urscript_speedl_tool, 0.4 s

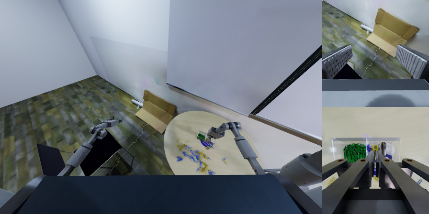R 469 820 417, 14 96 26, 88 0 -47, 2. L -431 720 554, 3 65 76, 100 -3 -1, 81. Base. Camera 904, 0 70 71, 100 1 0

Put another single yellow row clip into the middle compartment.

speedl(in_tool([-0.011, 0.007, 0.079, 0.00, 0.01, 0.00]), a=5) # right
rq_move(253) # right
speedl(in_tool([0.000, 0.000, 0.000, 0.00, 0.00, 0.00]), a=5) # left
rq_move(0) # left
set_base([0.000, 0.000, 0.000])
